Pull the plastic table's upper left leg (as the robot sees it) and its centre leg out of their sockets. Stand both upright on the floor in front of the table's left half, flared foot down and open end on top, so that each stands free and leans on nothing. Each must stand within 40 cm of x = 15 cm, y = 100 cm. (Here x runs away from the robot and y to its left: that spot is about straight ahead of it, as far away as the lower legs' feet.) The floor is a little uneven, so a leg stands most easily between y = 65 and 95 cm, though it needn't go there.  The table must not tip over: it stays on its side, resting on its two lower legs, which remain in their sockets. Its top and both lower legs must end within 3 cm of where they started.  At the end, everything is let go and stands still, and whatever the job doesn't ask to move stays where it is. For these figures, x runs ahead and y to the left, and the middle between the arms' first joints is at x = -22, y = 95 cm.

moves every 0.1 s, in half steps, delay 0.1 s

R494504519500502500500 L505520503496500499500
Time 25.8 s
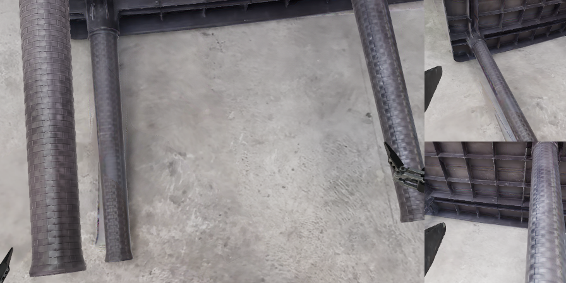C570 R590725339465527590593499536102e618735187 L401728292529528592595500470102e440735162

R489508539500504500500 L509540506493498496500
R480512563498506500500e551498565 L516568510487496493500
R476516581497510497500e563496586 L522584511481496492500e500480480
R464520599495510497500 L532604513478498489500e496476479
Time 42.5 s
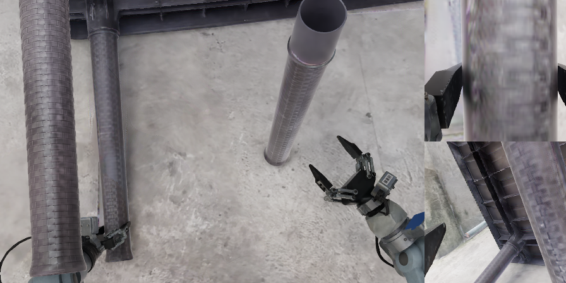C570 R552745337433482572565534568101e617741197 L437849320531574559592460501067e431752196

R418378472471484512500
R413382485471484510500
R408384500474486508500
R404384509476486509500
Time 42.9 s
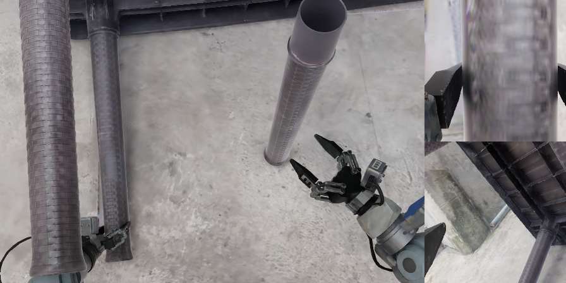C570 R538727334428493569556553564101e621738197 L437849320531574559592460501067e431752196

R398390514476484509500
R399394521474484508500
R398396527474484508500e491532689
R397398529476482507500e495502710
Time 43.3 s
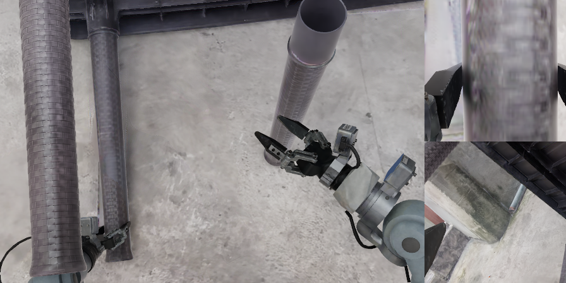C570 R519707338422503562546570554101e617747222 L437849320531574559592460501067e431752196

R397412532477482503500
R396416536477484503500
R393418538475484503500e462436699
R395422540473484500500e463412686
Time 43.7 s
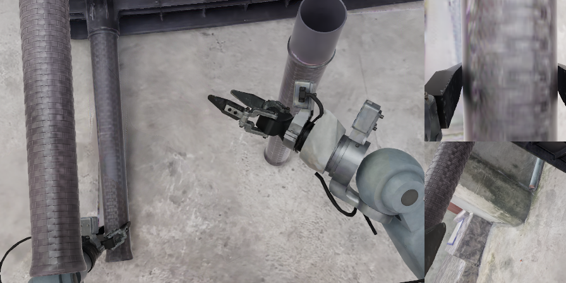C570 R498690344415510551537582544101e610745262 L437849320531574559592460501067e431752196

R396434545472486496500
R389434541470486497500
R385438540470486497500
R385444540470486497500e412402601
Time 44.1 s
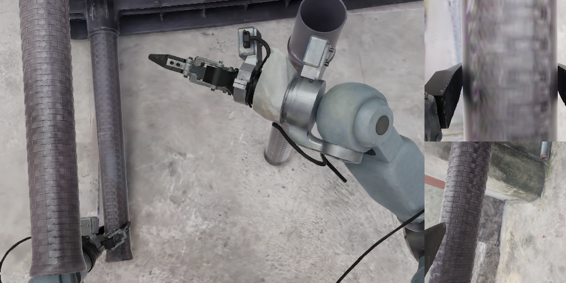C570 R473674351409521536532590528101e595727295 L437849320531574559592460501067e431752196

R396458536474488496500e430408577
R410472535479492495500
R433484524482496496500
R449490517486496497500
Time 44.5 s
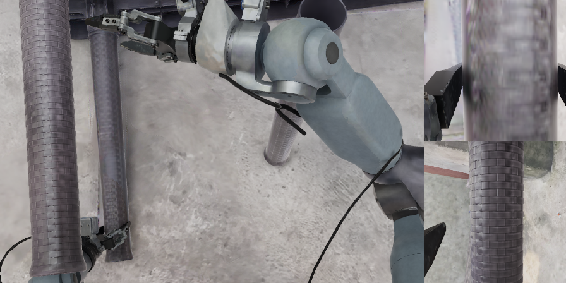C570 R456667356407527526532593518101e582714307 L437849320531574559592460501067e431752196

R475496511494498499500e495468515
R492502507e510480508
R503506505
hold
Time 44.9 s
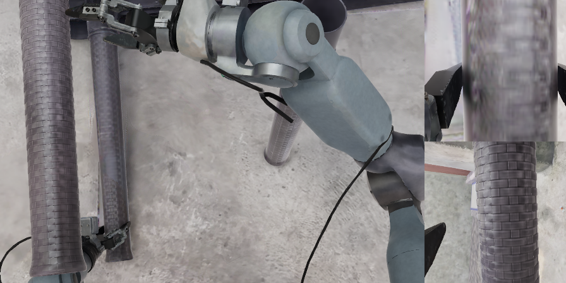C570 R451666357407528524532594515101e578709310 L437849320531574559592460501067e431752196

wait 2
R478508507
R458514513
R433522516
R424526520e469472512
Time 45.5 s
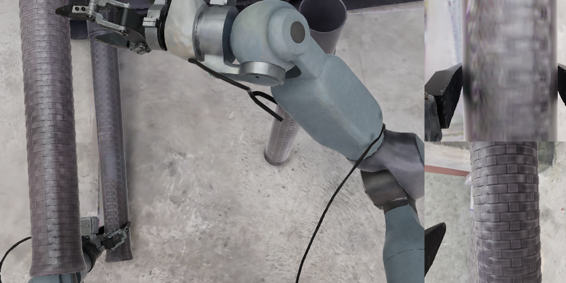C570 R446668359407528524532594514101e575708311 L437849320531574559592460501067e431752196

R427526517e477464513
R441524518
R456516513
R469512510
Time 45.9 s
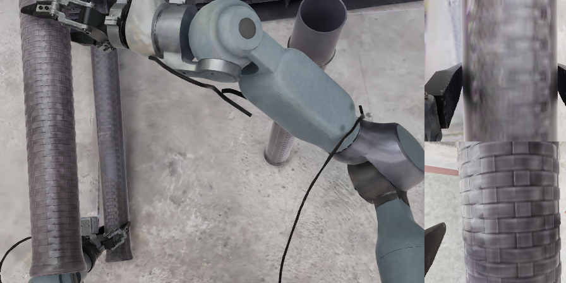C570 R432673362407529524532594514101e570703313 L437849320531574559592460501067e431752196

R485504505500500500460e510470510
R492502500500500498460e520468511
R501502504502502498460
R500502502500500500460
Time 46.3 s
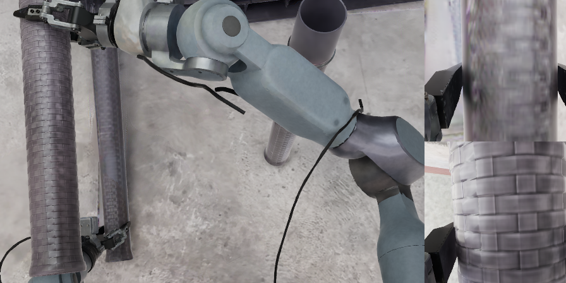C570 R430673363407529524533593514072e570699314 L437849320531574559592460501067e431752196

R500500500500500500460
R500500500500500500460
R500500500500500500460
R498496498499500506490
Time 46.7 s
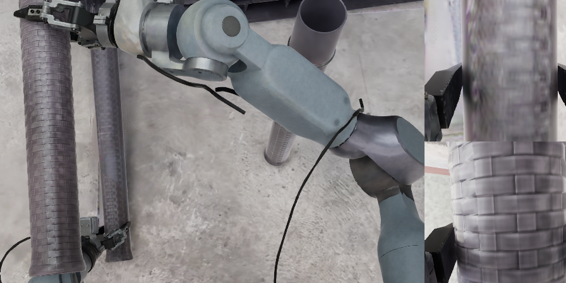C570 R430673363407529524533593514072e570700313 L437849320531574559592460501067e431752196

R497490495499498512490
R496488491499498516490
R495486487498498518490e515516495
R494484482498496518490e519514496
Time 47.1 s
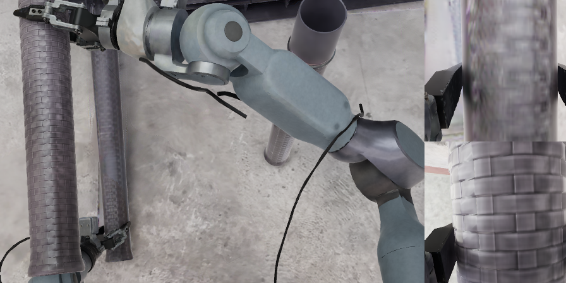C570 R429673363405521524524596513072e571703312 L437849320531574559592460501067e431752196

R493486478498496518490
R494486472498496518490
R495488466500494516490
R498492461501494515490e518518492
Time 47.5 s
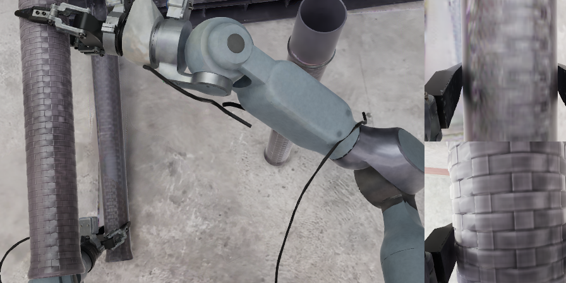C570 R429672361403511523514598512072e574708311 L437849320531574559592460501067e431752196

R499494457501494513490e522516493
R504494454499496512490
R506494452499496512490
R507498442502498511490
